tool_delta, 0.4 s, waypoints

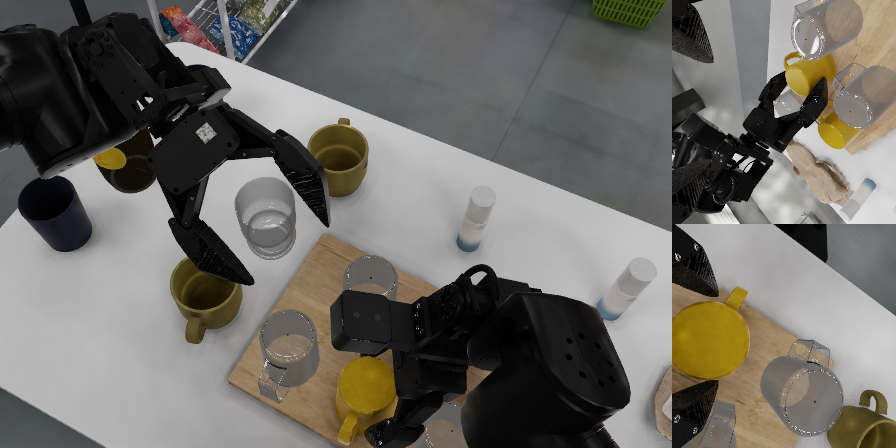R 34 786 232, -42 91 -1, -3 0 100, 83. L -39 580 300, 63 50 -59, 76 -54 35, 92. Camera 837, 0 86 51, 100 0 0

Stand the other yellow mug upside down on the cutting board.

R504500455499499499502 L500500499500500500499
